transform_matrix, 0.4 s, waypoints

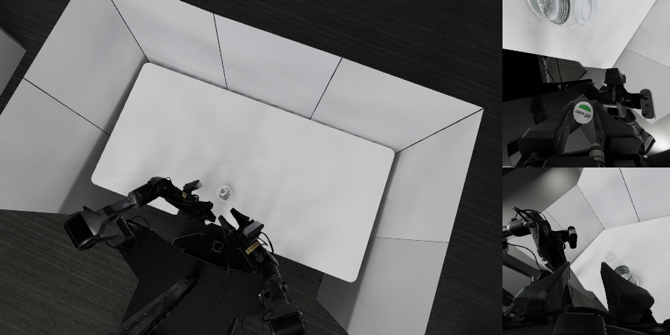R 202 -41 236, 48 87 -10, 66 -43 -62, 53. L 165 18 237, -19 -75 -64, 43 -64 63, 30. Camera 193 -133 1446, 16 7 -98, 37 -93 0
right matrix: 0.581 0.658 0.478 0.202 -0.230 -0.430 0.873 -0.041 0.780 -0.617 -0.099 0.236; gripper: 0.053
left matrix: 0.883 0.430 -0.187 0.165 0.155 -0.645 -0.749 0.018 -0.443 0.632 -0.636 0.237; gripper: 0.030

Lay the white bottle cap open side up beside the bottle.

right matrix: 0.618 0.649 0.444 0.191 -0.291 -0.335 0.896 -0.045 0.730 -0.683 -0.018 0.264; gripper: 0.050
left matrix: 0.788 0.614 -0.048 0.215 0.195 -0.323 -0.926 -0.001 -0.584 0.720 -0.374 0.264; gripper: 0.020
